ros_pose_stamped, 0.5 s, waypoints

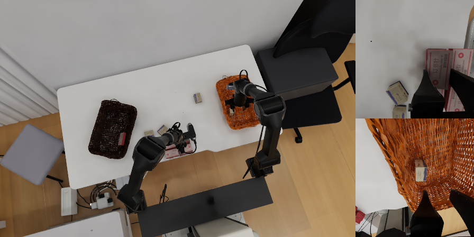R 301 -315 124, -21 -8 -98, -22 -97 13, 43. L 229 16 65, 11 -19 -98, -99 -3 -10, 39. Camera -56 113 1428, 28 -8 -96, -26 -97 0
right_pose: {position: {x: 0.3009, y: -0.3150, z: 0.1237}, orientation: {x: 0.987, y: -0.117, z: -0.098, w: 0.052}}
right_gripper: {position: 0.0428}
left_pose: {position: {x: 0.2294, y: 0.0156, z: 0.0655}, orientation: {x: 0.708, y: -0.697, z: 0.107, w: 0.032}}
left_gripper: {position: 0.0390}

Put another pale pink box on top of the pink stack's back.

right_gripper: {position: 0.0424}
left_pose: {position: {x: 0.2290, y: 0.0179, z: 0.0645}, orientation: {x: 0.710, y: -0.695, z: 0.104, w: 0.031}}
left_gripper: {position: 0.0000}
